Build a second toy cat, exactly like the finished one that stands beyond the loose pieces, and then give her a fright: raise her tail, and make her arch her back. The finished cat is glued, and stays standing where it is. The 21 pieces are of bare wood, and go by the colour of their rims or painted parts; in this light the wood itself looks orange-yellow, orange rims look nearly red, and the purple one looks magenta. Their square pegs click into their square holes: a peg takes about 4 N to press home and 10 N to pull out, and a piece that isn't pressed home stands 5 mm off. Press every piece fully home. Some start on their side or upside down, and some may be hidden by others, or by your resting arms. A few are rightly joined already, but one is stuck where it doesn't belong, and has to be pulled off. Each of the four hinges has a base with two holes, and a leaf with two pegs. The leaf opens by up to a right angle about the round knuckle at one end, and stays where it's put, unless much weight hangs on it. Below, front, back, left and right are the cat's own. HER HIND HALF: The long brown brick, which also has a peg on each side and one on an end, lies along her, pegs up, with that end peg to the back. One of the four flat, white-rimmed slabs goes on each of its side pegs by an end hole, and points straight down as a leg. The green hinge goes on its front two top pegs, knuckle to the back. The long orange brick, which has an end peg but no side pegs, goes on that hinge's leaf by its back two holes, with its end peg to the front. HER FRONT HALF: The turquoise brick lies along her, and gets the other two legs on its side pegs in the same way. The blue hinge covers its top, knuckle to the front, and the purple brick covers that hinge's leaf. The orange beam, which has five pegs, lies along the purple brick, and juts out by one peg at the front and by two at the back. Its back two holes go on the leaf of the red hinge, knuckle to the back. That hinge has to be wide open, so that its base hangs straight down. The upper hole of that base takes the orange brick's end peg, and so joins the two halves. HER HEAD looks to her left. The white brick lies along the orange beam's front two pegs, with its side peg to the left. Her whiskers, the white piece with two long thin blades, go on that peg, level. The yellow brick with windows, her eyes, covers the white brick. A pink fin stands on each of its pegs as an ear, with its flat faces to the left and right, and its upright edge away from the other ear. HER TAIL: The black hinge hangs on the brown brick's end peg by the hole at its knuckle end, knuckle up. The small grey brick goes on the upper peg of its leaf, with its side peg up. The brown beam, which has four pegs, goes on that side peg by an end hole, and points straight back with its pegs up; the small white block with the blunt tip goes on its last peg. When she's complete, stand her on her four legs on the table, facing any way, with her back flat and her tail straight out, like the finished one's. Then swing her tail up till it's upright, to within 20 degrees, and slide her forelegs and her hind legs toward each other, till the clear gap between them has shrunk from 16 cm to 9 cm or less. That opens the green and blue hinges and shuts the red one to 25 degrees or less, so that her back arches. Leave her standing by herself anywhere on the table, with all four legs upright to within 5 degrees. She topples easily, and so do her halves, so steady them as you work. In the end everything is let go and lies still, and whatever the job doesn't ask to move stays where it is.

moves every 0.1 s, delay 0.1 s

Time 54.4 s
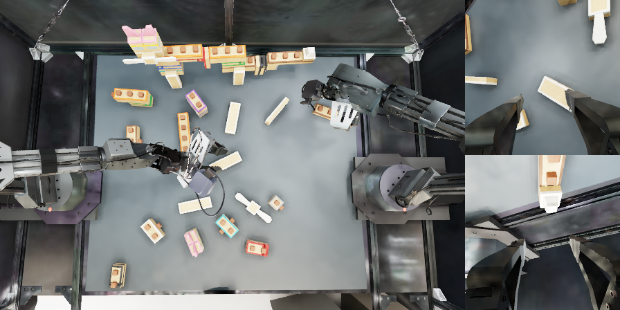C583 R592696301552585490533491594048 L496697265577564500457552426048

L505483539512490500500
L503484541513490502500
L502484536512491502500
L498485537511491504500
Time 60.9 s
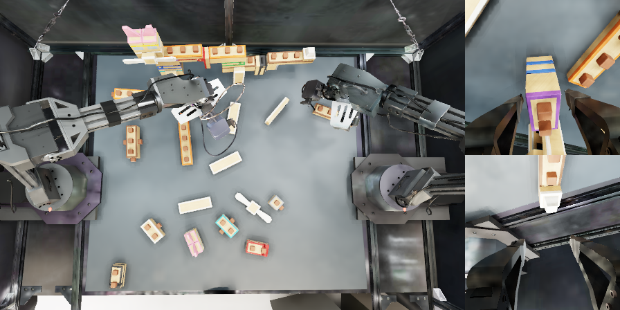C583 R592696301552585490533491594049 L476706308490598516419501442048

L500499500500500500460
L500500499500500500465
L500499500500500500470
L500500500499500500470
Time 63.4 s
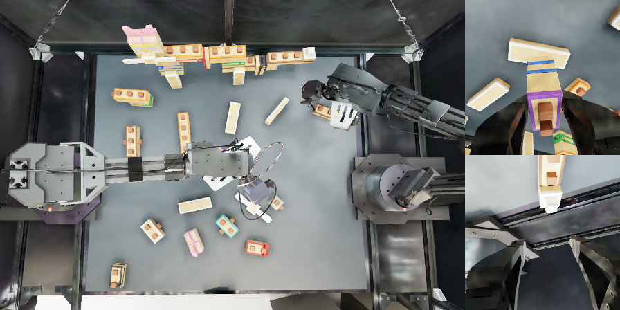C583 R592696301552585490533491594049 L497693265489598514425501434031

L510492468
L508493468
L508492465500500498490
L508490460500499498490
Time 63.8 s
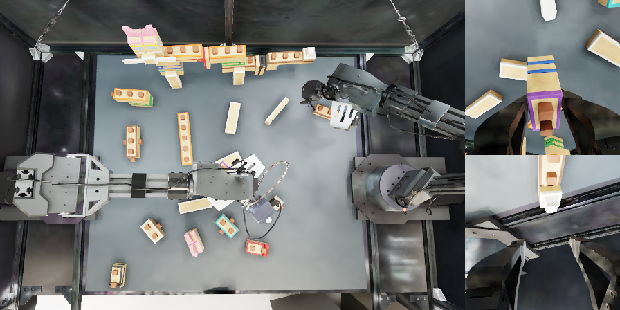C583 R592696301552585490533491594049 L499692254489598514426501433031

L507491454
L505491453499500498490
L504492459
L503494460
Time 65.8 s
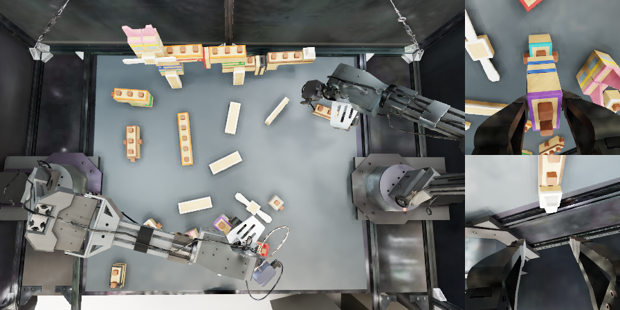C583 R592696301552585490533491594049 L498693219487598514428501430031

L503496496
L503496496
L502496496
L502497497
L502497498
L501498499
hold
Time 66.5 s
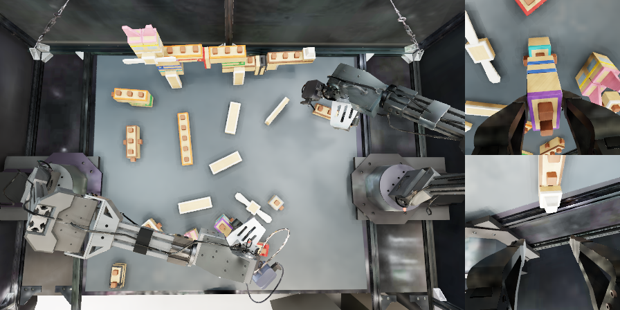C583 R592696301552585490533491594049 L499692218489598514428502431031

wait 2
L499501500
L499502500
L499503500
L499505500
L498506501
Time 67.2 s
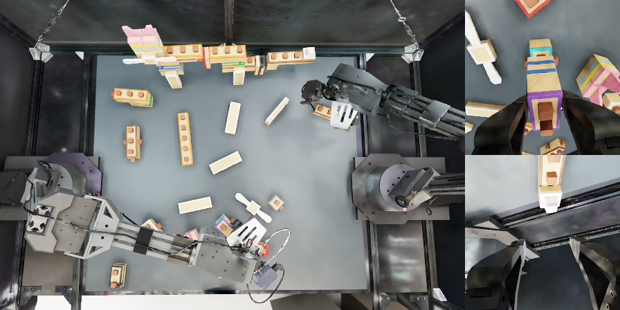C583 R592696301552585490532491594049 L500693218490599514428502431031

L497508501
L496509501
L495510501
L496511501
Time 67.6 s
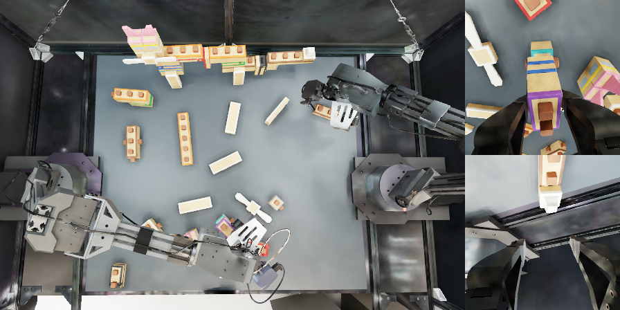C583 R592696301552585490532491594049 L500693218491599514428503431031

L496511501
L496509501
L495509501
L496507501
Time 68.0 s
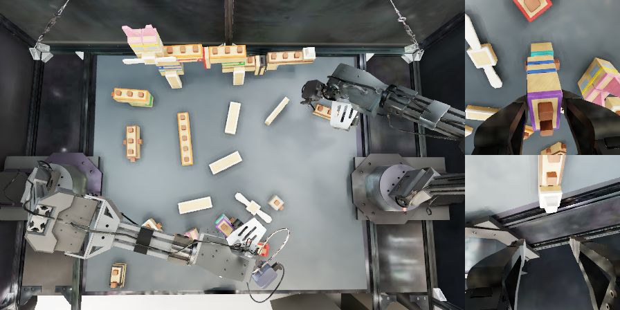C583 R592696301552585490532491594049 L500694218491599513428503431031

L496506501
L496506501
L496506501
L497506501
L498504500
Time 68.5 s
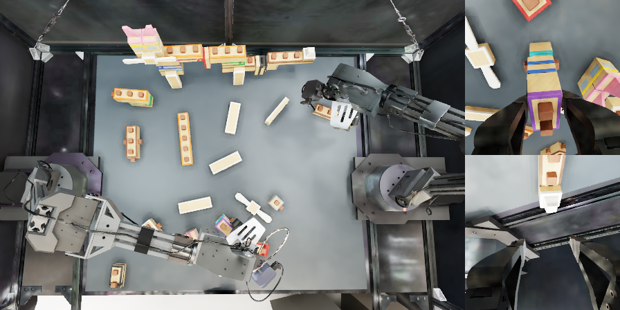C583 R592696301552585490532491594049 L499695218490599514428502431031

L498503500
L498503501
L498503501
L499502501
L499502501
L499502500
L499503501
L499502500
L499502501
L499502500
L499502500
L498502501
L497501501
L497501501
L498500500
L500497500
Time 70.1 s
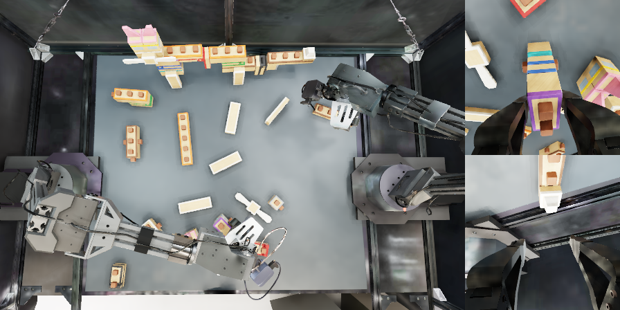C583 R592696301552585490532491594049 L498697218488598514428501431031

L501496500
L502496500
L503496499
L502497500
L502497500
L502497500
L502497500
L502497500
L502497500
L502497500
L502497500
L502497500
L502497500
L502498500
L502498500
L501498499
L501498499
hold
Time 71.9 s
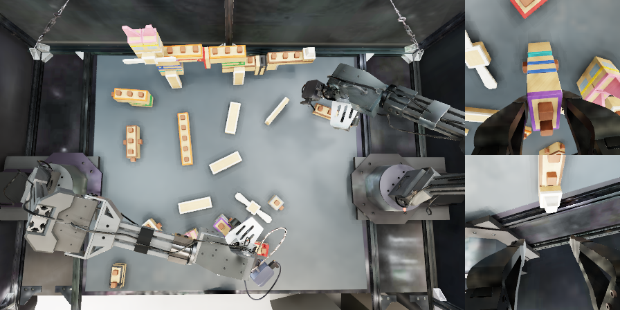C583 R592696301552585490532491594049 L498697218489598514428502431031

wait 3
L500502500
L500505500
L500506500
L499509501
L498511501
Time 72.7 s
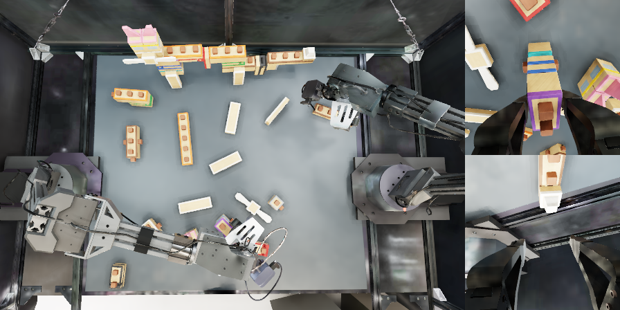C583 R592696301552585490532491594049 L499697218490599514428502431031

L497512500
L496514501
L496516501
L496515501
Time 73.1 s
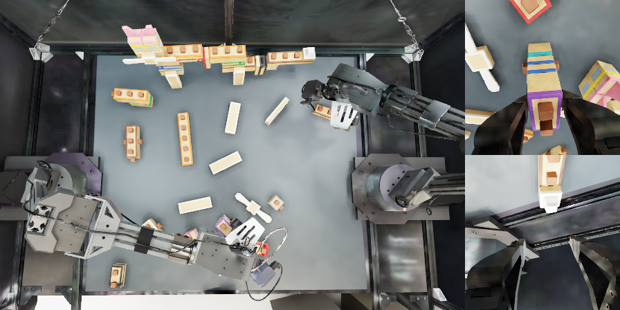C583 R592696301552585490532491594049 L499697218491599513428503431031

L496514501
L496513501
L496513501
L496510501
L496507501
L496504501
L496501501
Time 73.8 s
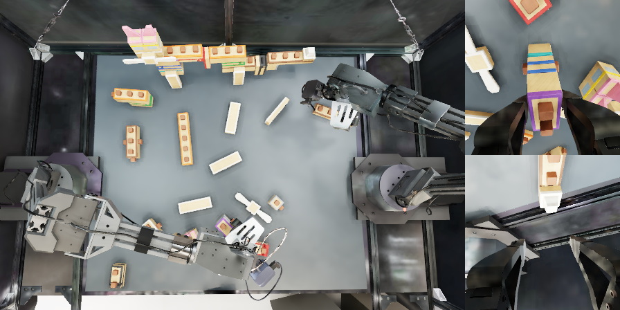C583 R592696301552585490532491594049 L499698218491599513428503431031

L496503501
L496504501
L496505501
L496505501
L496505501
L496505501
L497504501
L497504501
L497504501
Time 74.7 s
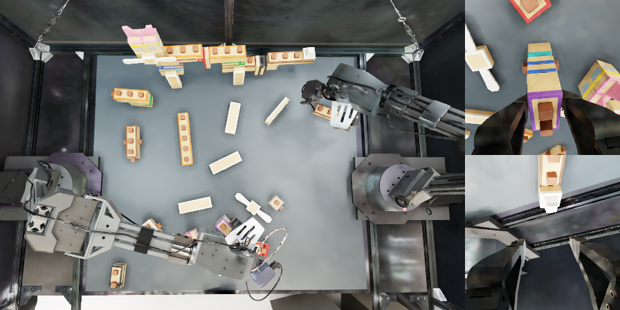C583 R592696301552585490532491594049 L499697218491599514428503431031

L497504500
L498504501
L499503501
L499503501
L499503500
L499503500
L499502500
L499502500
L499502500
L499502500
L499502500
L499502500
L499502501
L499502500
L499502501
L499502500
L500504500500499501490
L500507500501499502490
L500509500
L500509500
L500511500
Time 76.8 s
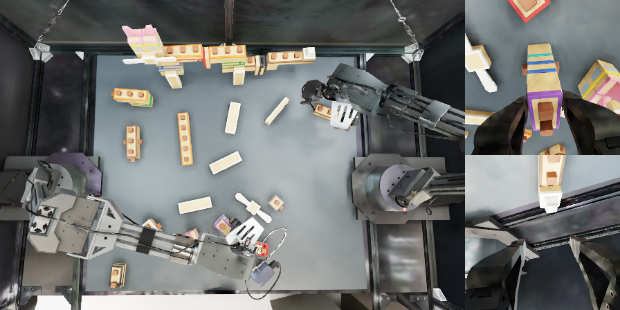C583 R592696301552585490532491594049 L499698218489598514428502431031

L500513500
L501512500500498501490
L500512500500496501490
L500512500500496501490
L500511500500497501490
L500512500500501501490
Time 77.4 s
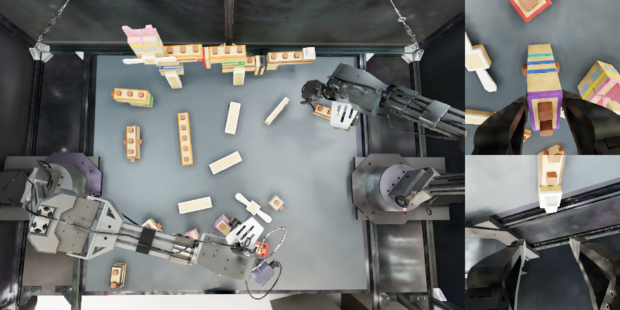C583 R592696301552585490532491594049 L499698218489598514429502430031

L501512500500505501490
L500512500500504501490
L500511500500503501490
L500507500500500501490
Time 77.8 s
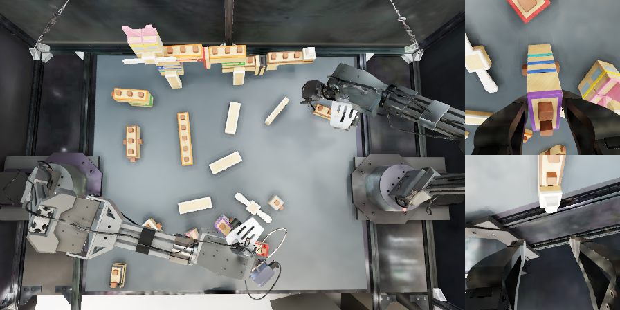C583 R592696301552585490532491594049 L499698218489598514428502431031

L500504500500499501490
L500500500
L500496500
L500498500
hold
L501499499
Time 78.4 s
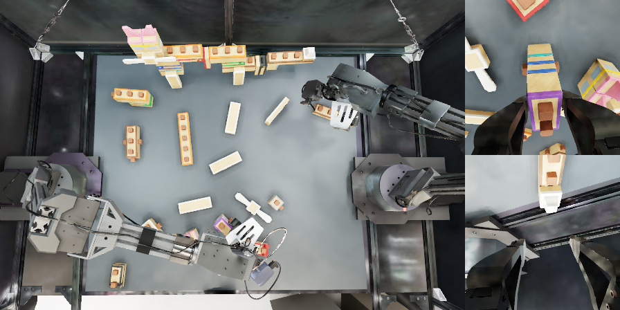C583 R592696301552585490532491594049 L498698218488598515428502431031

L502498499
L502498499
L502498499
L501499499
L501498499
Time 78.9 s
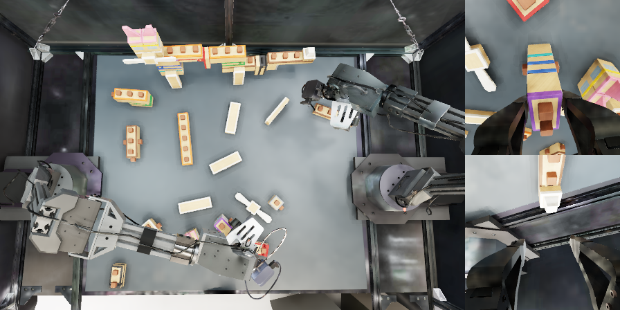C583 R592696301552585490532491594049 L498698218488598515428501431031

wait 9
R494501502499497503485
R488502504497494506485
R489501504498495505492
R488501504498495506500
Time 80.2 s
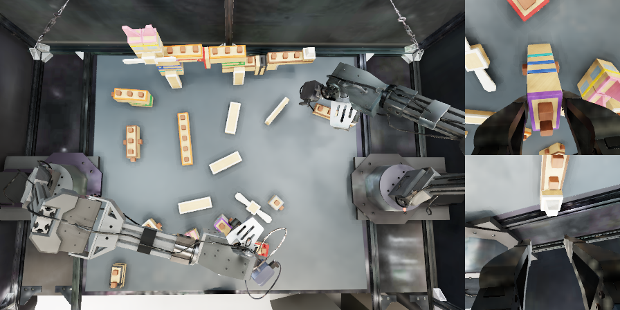C583 R590697301549586490529494596035 L498698218488598515428501431031

R485501505497493507500
R485501505497494506500
R485501506498494507500
R483501506498492508500
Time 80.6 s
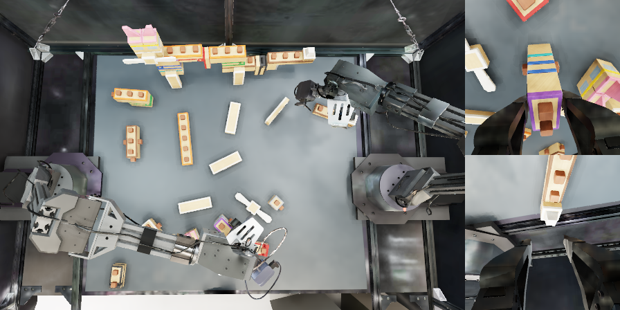C583 R586697302544589490522499598034 L498698218487598514428501431031

R483501506498492508500
R482500506497492508500
R481501506497491508500
R480501506497491509500
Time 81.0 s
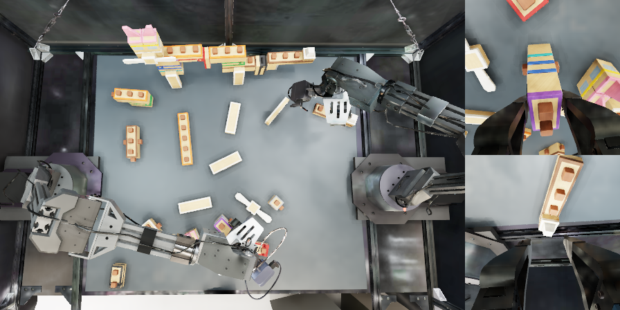C583 R581698304537592491512505599034 L498698218487598514428501431031

R485501504498494506500
R486501504498493506500
R484501504498491507500
R481502505498490508500
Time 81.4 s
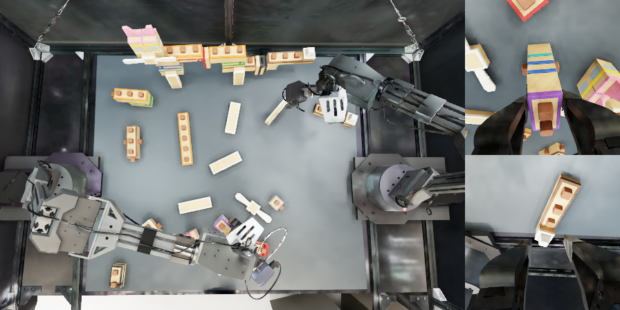C583 R576699305532594491504508600034 L498698218488598514428501431031

R484501504498493507500
R484502503498493506500
R483502504498491507500
R481503504497490508500
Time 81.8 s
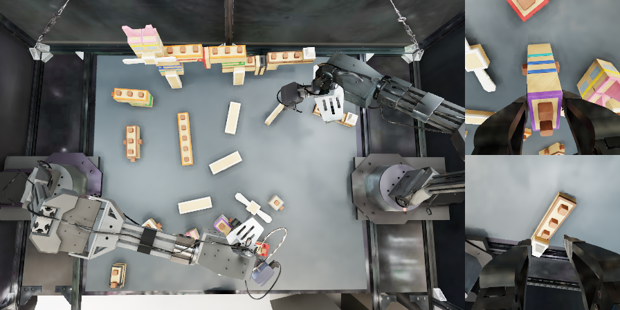C583 R571700306526596491493511599034 L498698218488598514428501431031

R485502503498493507500
R485502503498493506500
R483503503498491507500
R481504504498489508500
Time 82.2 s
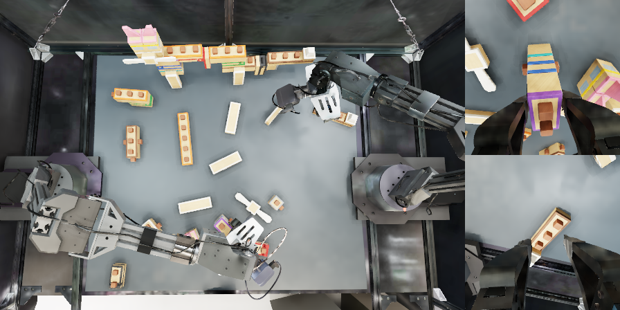C583 R566701307520598491481513597034 L498698218488598514428501431031

R485502503499492506500
R485502502499492506500
R482503503498491507500
R480504503498489508500
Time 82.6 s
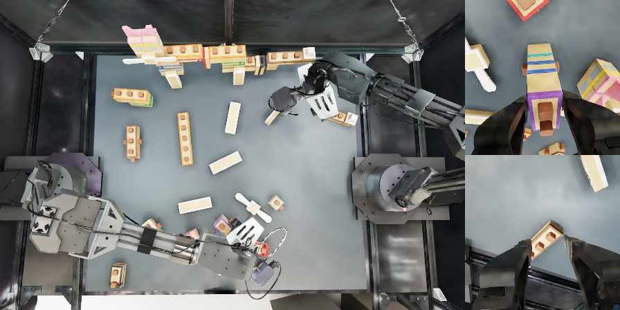C583 R560703307513599490468514594034 L498698218488598514428501431031

R485502502499492506500
R485502502499492506500
R482503503499491507500
R480503503499490508500
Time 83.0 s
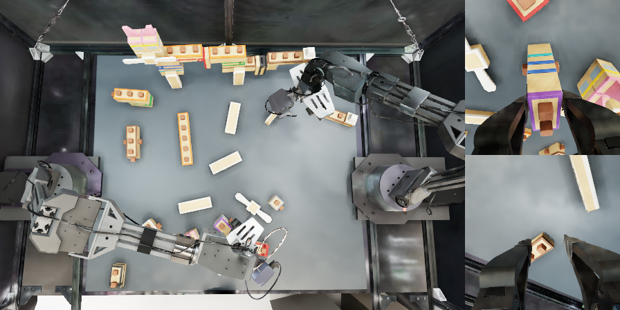C583 R555705308508599489456514589034 L498698218488598514428501431031

R485501502499493507500
R485502502500493506500
R484502502500492507500
R483503503500491507500
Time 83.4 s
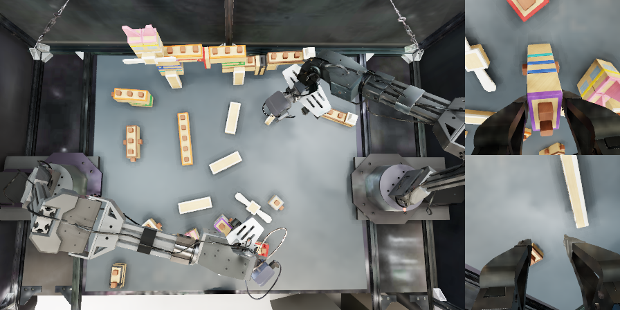C583 R550706308502599488446511584034 L498698218488598514428501431031

R485502502500493506500
R487501502500494505500
R487501502500494505500
R487502502500494505500
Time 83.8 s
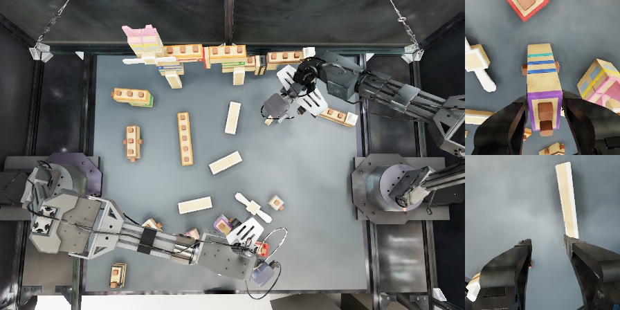C583 R546708308498599488438508578034 L498698218488598514428501431031

R487501502500495505500
R489501501500496504500
R490501501500496504500
R490501501500497504500
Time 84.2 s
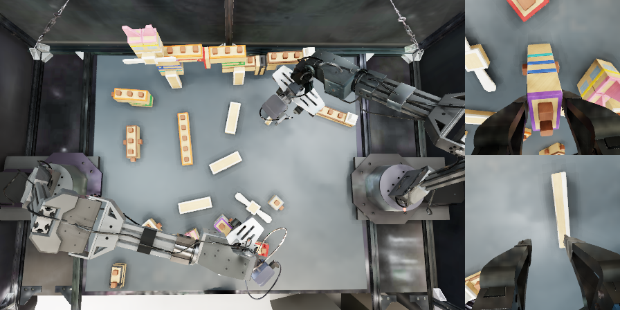C583 R544709309495599487433506574034 L498698218488598514428501431031

R490500502501497504500
R491500501501497503500
R492500501500497503500
R492500501500497503500
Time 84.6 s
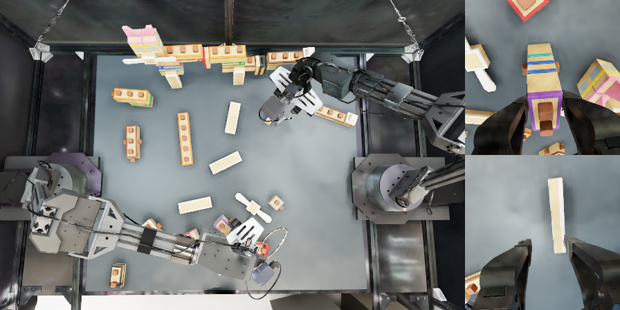C583 R542710309493599487430504572034 L498698218488598514428501431031

R492500501500498503500
R494499501500499503500
R494499502
R494500501501499502500
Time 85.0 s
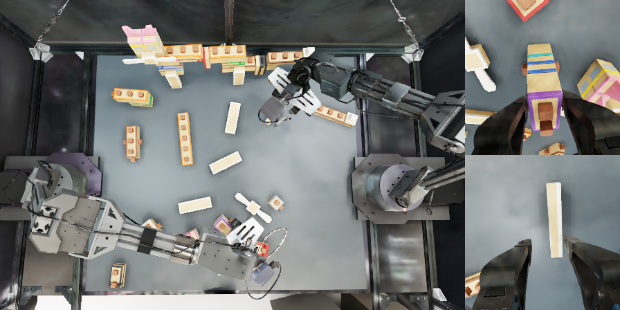C583 R540711309491599487429503570034 L498698218488598514428501431031

R494500502501499503500
R494500501501498503500
R494501500
R495501499500498502500
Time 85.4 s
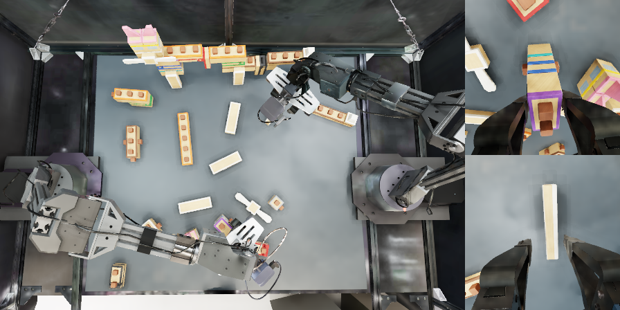C583 R539711309490599488428501569034 L498698218488598514428501431031

R495502499
R495502499500498502500
R495501499
R496500499
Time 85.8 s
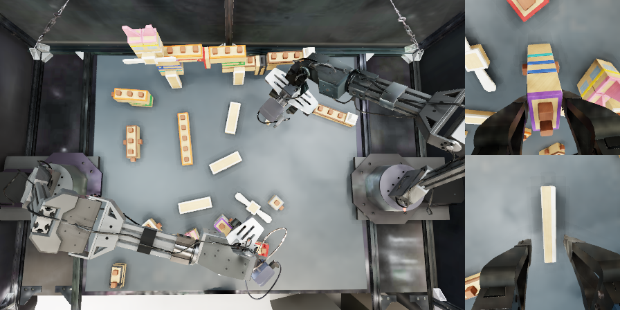C583 R538712309489599488426500567034 L498698218488598514428501431031

R497500499
R497499499
R497498499
R497499499
R498499500
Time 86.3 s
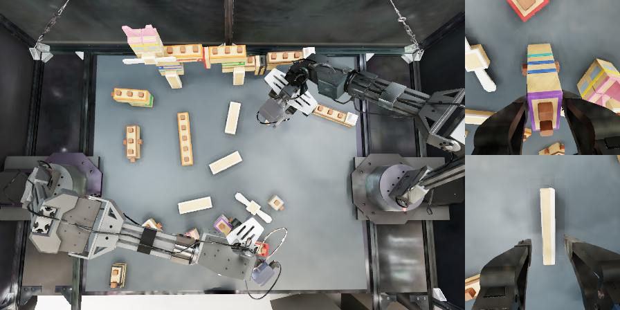C583 R538712309488599487426500567034 L498698218488598514428501431031

hold
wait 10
R500503499
R499506499
R499507499499499500500
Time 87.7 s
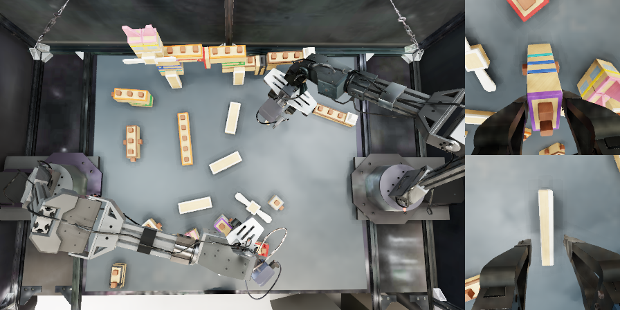C583 R537712309488598488426499567034 L498698218488598514428501431031

R500509498
R500509497
R500508498
R500507497
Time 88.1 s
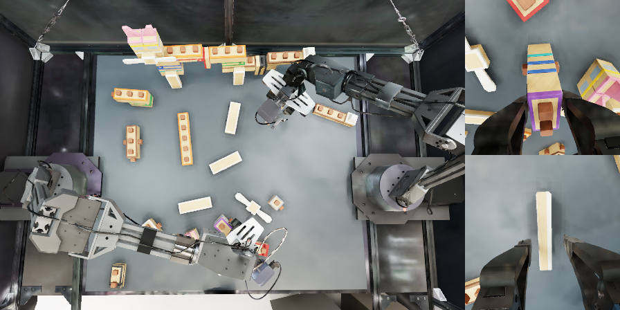C583 R536714309487598487425499567034 L498698218488598514428501431031

R501507497
R501508497
R502509496
R503508496
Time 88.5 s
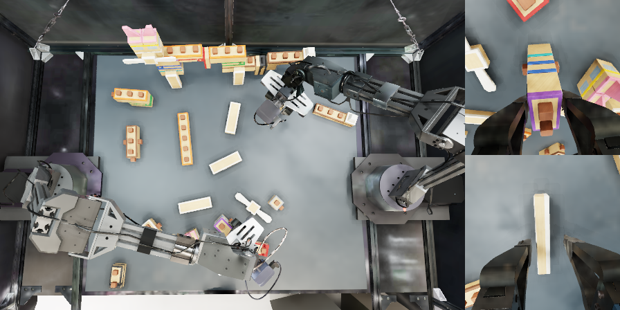C583 R535715309487598488425498567034 L498698218488598514428501431031

R503508496
R504509496
R504509496
R504508496
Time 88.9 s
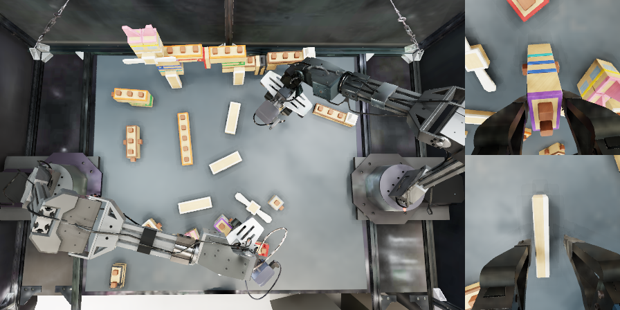C583 R535717309487598488426498567034 L498698218488598514428501431031

R504508495
R503508495
R503509495
R504509495
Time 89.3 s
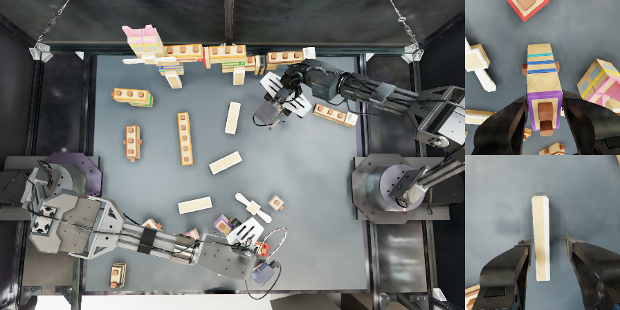C583 R535718309487598488425498567034 L498698218488598514428501431031

R504509496
R504508496
R504506496
R504505495
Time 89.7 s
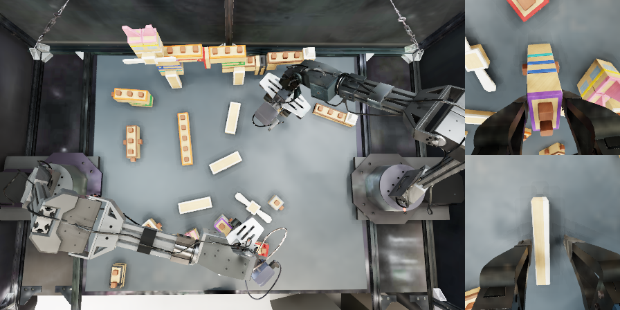C583 R535719309487598488425498567034 L498698218488598514428501431031

R504505496
R504505495
R504505496
R504504497
R502502498
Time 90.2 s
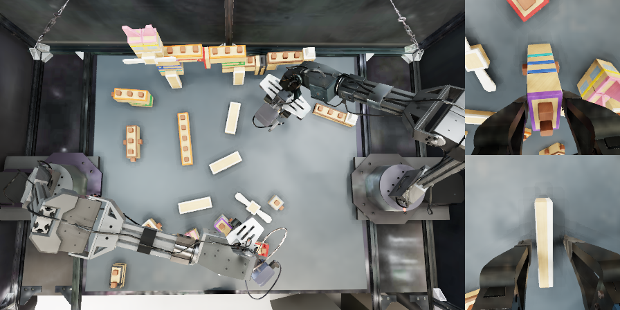C583 R535720308487598487425499567034 L498698218488598514428501431031

hold
hold
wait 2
R500500500500500501465
R500500500500500501465
